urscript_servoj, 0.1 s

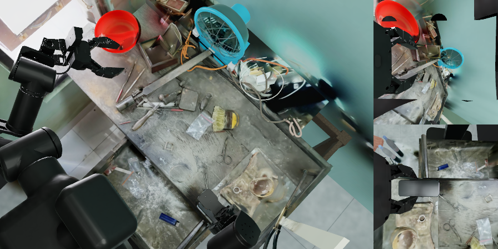R joints -75 -63 102 -135 -24 64 43, 307 -205 40, -4 7 -100, 100 9 -3, 61. L joints 21 22 49 -127 5 46 -70, 372 432 178, 74 -39 -54, -44 -90 4, 86. Camera 209 -128 1395, 15 19 -97, 78 -63 0
servoj([-1.3145, -1.1063, 1.7792, -2.3613, -0.4243, 1.1171, 0.7422]) # right
rq_move(110) # right
servoj([0.3675, 0.3781, 0.8488, -2.2082, 0.0790, 0.8097, -1.2228]) # left
rq_move(52) # left

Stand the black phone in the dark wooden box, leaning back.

servoj([-1.3370, -1.2315, 1.7165, -2.3638, -0.4909, 0.9611, 0.7928]) # right
rq_move(208) # right
servoj([0.3731, 0.3835, 0.8305, -2.1991, 0.1252, 0.7773, -1.2932]) # left
rq_move(51) # left
